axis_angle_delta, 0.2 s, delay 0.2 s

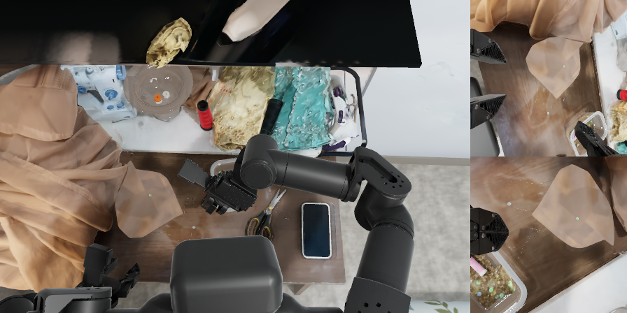R 362 65 84, 17 34 -93, 90 -44 0, 0. L 170 254 154, 56 -14 -82, -25 -97 0, 48. Camera -8 -29 1223, 40 2 -91, 1 -100 -1

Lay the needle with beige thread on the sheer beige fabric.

right position: 0.5 5.2 -0.1; rotation: 0.96 -0.28 -0.08 2.0; gripper: 0.0
left position: 0.0 0.0 0.0; gripper: 4.8
